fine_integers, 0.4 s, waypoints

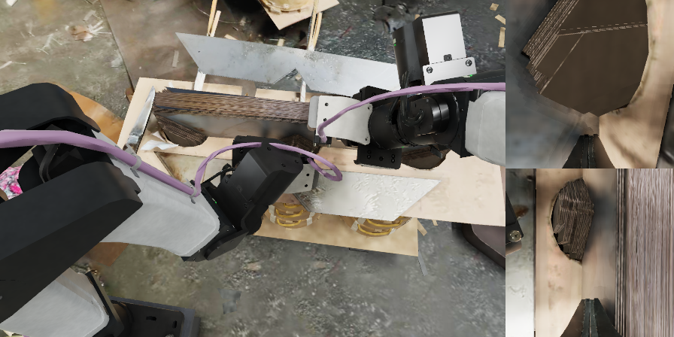R 316 -70 65, 26 45 -86, 95 1 30, 0. L 312 59 19, 83 -1 -56, -56 2 -83, 0. Camera 50 -5 559, 37 13 -92, 15 -99 -8
31572,-6979,6498,-19754,-21529,-7954,0,31245,5934,1933,-16070,16477,-8668,0

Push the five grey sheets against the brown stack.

31780,-6770,6193,-19729,-21511,-7955,0,31367,5920,2127,-16076,16379,-8764,0
